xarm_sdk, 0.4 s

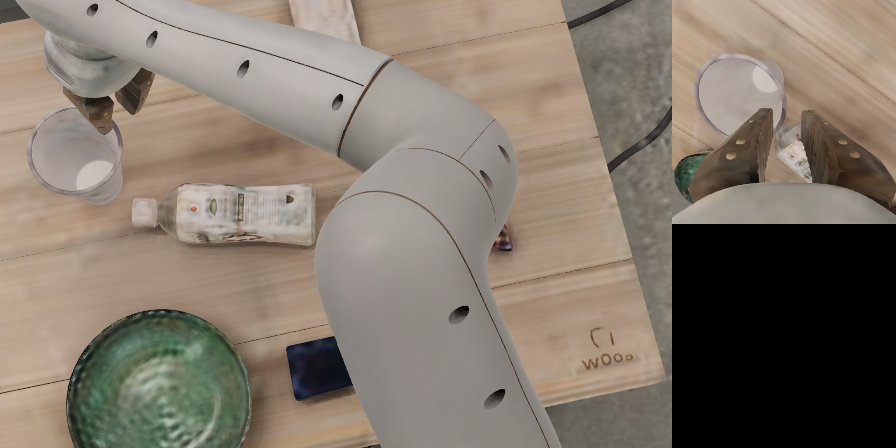R 693 122 155, -7 14 -99, 50 -85 -16, 29. Camera 243 -11 1242, 24 -6 -97, -25 -97 0
arm.set_servo_cartesian([693.4, 122.2, 154.6, -170.8, -0.5, 30.1])
arm.set_gripper_position(162)

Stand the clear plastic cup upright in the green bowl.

arm.set_servo_cartesian([699.5, 126.7, 152.2, -170.9, -0.4, 29.2])
arm.set_gripper_position(160)
